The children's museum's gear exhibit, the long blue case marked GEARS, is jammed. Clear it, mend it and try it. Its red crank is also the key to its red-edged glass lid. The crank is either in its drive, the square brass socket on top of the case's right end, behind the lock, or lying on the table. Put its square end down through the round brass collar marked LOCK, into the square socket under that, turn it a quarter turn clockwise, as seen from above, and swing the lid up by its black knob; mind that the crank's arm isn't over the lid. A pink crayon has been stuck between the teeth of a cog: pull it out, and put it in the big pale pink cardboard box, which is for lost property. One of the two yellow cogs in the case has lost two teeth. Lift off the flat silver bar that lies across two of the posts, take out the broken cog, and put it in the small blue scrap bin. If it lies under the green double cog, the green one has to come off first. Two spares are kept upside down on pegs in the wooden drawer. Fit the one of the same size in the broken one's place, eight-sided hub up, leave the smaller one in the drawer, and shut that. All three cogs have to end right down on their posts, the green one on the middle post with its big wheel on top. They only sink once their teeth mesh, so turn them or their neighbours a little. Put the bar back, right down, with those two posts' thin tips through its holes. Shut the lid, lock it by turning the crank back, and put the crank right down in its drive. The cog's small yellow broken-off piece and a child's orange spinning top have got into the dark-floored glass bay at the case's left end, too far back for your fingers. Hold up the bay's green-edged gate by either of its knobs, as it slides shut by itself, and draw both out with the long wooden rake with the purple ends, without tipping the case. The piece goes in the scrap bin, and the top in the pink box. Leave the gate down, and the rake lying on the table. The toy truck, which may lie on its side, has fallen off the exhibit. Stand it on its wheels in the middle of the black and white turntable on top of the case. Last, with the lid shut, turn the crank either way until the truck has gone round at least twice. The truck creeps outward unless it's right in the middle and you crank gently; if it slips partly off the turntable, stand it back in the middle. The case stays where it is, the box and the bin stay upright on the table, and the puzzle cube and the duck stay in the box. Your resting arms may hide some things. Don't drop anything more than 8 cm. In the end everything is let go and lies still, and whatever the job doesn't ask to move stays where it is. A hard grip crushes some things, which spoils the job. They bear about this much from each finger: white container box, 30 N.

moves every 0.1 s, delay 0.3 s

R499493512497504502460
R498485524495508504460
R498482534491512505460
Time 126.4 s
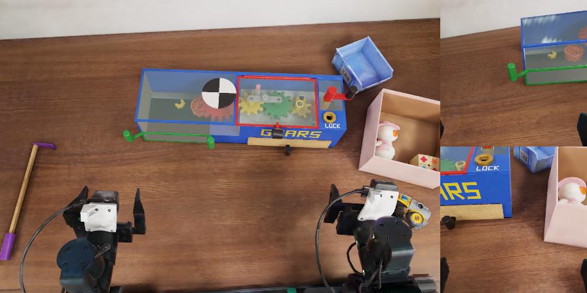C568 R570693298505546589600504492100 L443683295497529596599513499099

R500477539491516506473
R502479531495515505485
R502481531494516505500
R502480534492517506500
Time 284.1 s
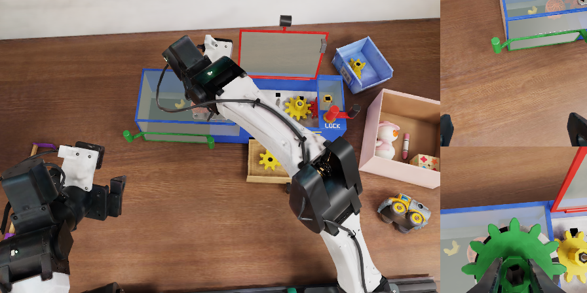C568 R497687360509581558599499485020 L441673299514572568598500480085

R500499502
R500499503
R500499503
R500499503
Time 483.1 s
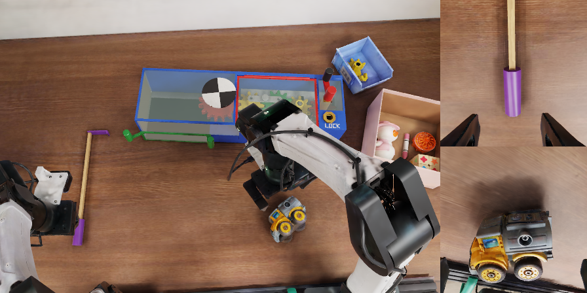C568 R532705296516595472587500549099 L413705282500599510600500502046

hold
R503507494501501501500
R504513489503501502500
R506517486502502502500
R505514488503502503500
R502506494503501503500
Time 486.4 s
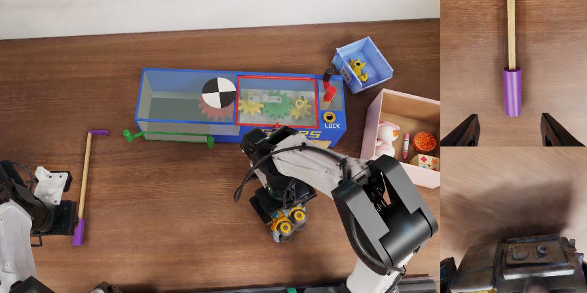C568 R535719291515595472588500548088 L413705282500599510600500502046

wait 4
R497485505503500502490
R494470509505500503490
R494462510506500504490
R491461514507500505490
R493461516509500507490
R495460520512500509490
R493453525518501513490
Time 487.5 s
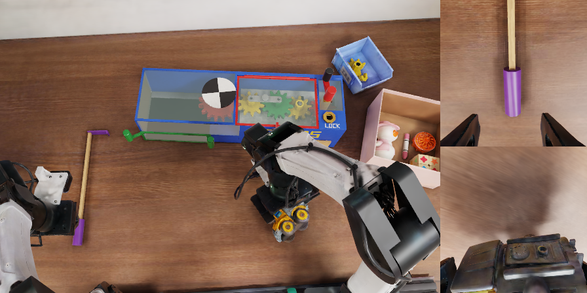C568 R535711291514595473588500548088 L413705282500599510600500502046

R491447528522501516490
R490445528523501517490
R490445528523501517490
R490445528523501516490
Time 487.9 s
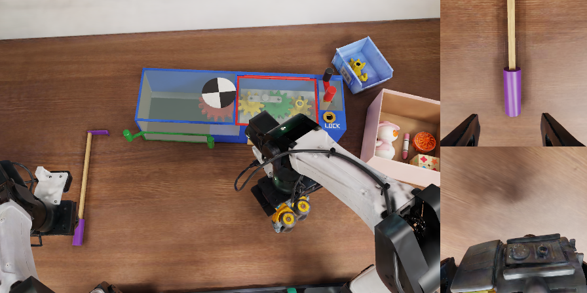C568 R533699295504599487588503547088 L413705282500599510600500502046

R490444528523501516490
R490442527523501516490
R491441526523501516490
R491444528524501517490
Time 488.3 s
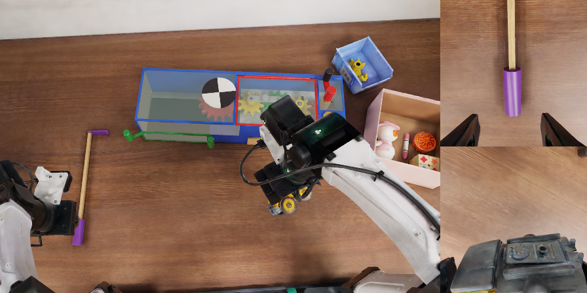C568 R530684302488599509588507547088 L413705282500599510600500502046

R490447529524501517490
R489466532520502515490
R487484534517503514490
R487501536513503512490
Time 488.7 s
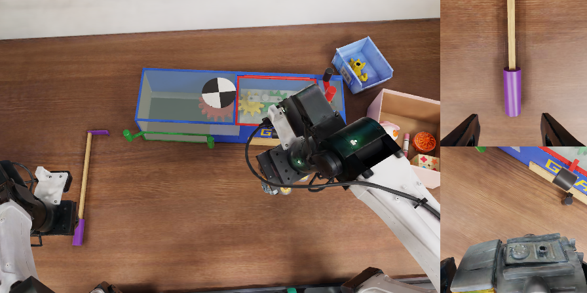C568 R526669310471590532587511548088 L413705282500599510600500502046

R488511534509503510490
R490510530507503508490
R489509532508502509490
R488505536511502511490
